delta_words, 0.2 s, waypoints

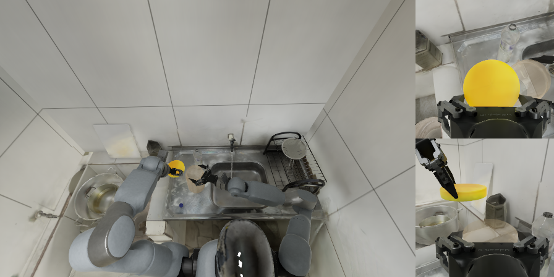R -113 978 535, -83 26 48, 50 0 87, 101. L -217 919 508, 12 89 44, 96 0 -27, 101. Camera 1184, -2 77 63, 100 2 0

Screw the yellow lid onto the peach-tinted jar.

R right 1 down 12 near 1 tipaway 0 open 1 L right 15 down 6 near 5 tipnear 1 close 12
